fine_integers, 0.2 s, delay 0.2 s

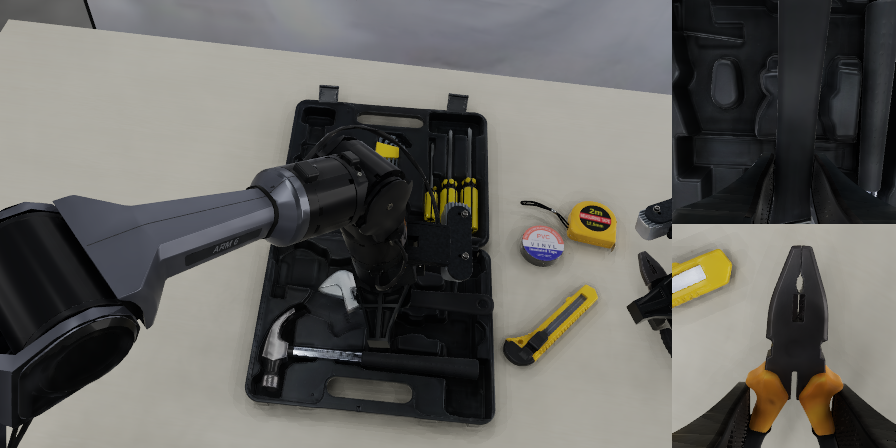R 344 -322 67, 10 -1 -99, 45 -89 5, 43. L 308 -13 76, 6 -18 -98, -100 -6 -5, 20. Camera -7 -2 715, 52 9 -85, 17 -99 0
34401,-32198,6726,30238,7211,1523,4260,30791,-1301,7581,22069,-20873,2575,2025

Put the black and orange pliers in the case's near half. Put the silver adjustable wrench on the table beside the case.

34533,-32210,6850,30216,7227,1585,0,31298,-1660,8339,22012,-20868,3060,0
